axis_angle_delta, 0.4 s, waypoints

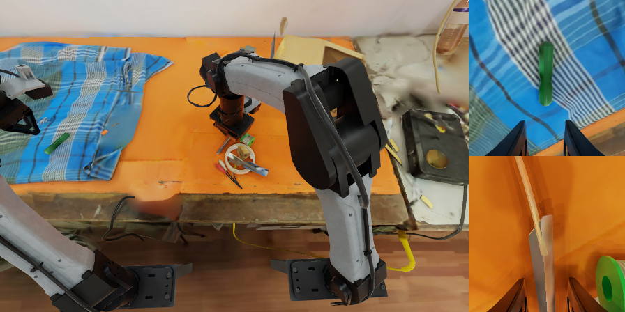R 376 -9 13, -1 0 -100, -62 -79 1, 30. L 359 489 103, -3 -1 -100, -56 -83 2, 28. Camera 57 3 567, 41 -3 -91, -4 -100 2

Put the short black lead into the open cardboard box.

right position: 0.0 0.0 -0.5; rotation: 0.44 -0.23 0.87 1.1; gripper: 2.9
left position: 0.3 -0.4 0.6; rotation: -0.14 -0.85 -0.51 1.0; gripper: 2.9
